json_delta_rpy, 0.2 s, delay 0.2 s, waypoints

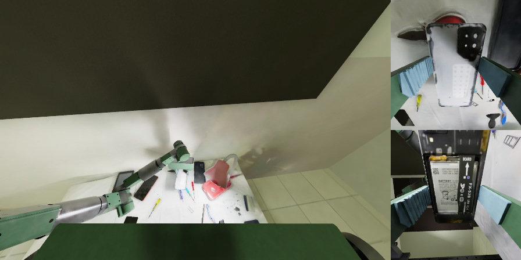R 211 -37 123, 20 98 -2, -1 -2 -100, 73. L 509 90 70, 0 1 -100, -5 -100 -1, 70. Base. Camera 139 1 777, 75 0 -66, 0 -100 0

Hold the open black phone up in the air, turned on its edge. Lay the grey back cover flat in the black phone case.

{"right": {"position": {"x": -0.4, "y": -0.3, "z": -1.1}, "rotation": {"roll": -0.1, "pitch": 0.1, "yaw": 0.0}, "grip": 0.69}, "left": {"position": {"x": 15.4, "y": -27.5, "z": 0.3}, "rotation": {"roll": 0.0, "pitch": 0.0, "yaw": 0.9}, "grip": 0.76}, "base": {"forward": 0.0, "left": 0.0, "turn_left": -0.1}}
